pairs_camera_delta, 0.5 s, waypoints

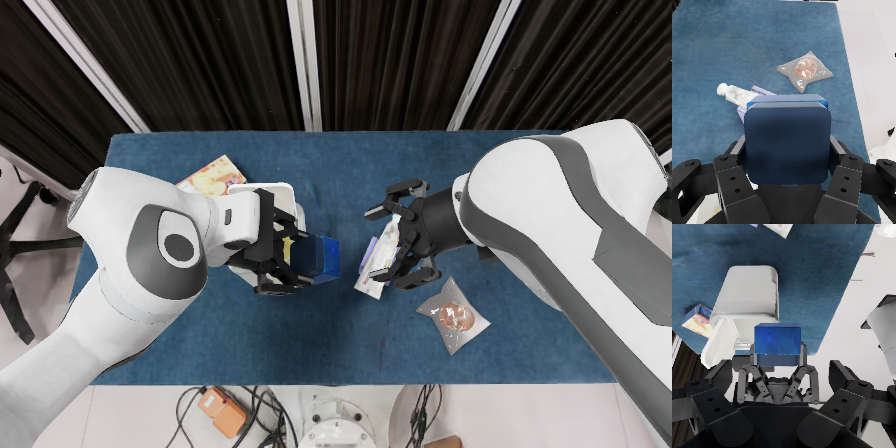R 55 31 571, -69 29 66, 3 92 -38, 85. L -52 58 645, 67 27 69, 4 92 -39, 62. Camera 864, 0 -37 -93

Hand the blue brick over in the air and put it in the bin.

R: position x=-2 y=+0 z=-2 rotation rx=+0.7 ry=-0.7 rz=+0.5 grip=+1 | L: position x=+11 y=-2 z=-14 rotation rx=+1.3 ry=+3.8 rz=-0.4 grip=-40
